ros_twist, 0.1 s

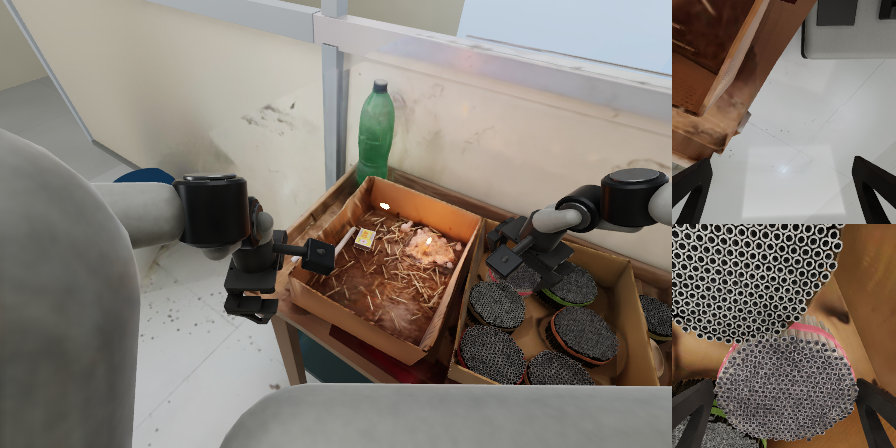R 441 -280 51, 0 0 -100, 83 56 0, 89. L 345 173 120, -1 -1 -100, -100 0 1, 89. Base. Camera 64 60 572, 69 1 -72, 1 -100 0

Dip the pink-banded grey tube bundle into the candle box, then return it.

right_twist: {linear: {x: -0.024, y: 0.038, z: 0.113}, angular: {x: 0.00, y: 0.00, z: 0.00}}
right_gripper: {position: 0.090}
left_twist: {linear: {x: 0.000, y: 0.000, z: 0.000}, angular: {x: 0.00, y: 0.00, z: 0.00}}
left_gripper: {position: 0.089}
cmd_vel: {linear: {x: 0.000, y: 0.000}, angular: {z: 0.00}}
